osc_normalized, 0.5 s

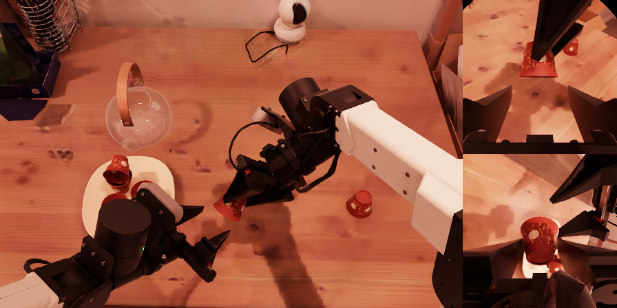R 327 -15 159, -21 71 -67, -23 63 74, 43. L 289 30 150, 57 -67 -47, -71 -69 12, 62. Camera -12 -10 769, 58 1 -82, 0 -100 -1

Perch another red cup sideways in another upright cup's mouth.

[-0.001, -0.005, 0.000, 0.000, 0.000, 0.000, 0.31, -0.001, -0.002, 0.002, 0.000, 0.000, 0.000, -0.39]
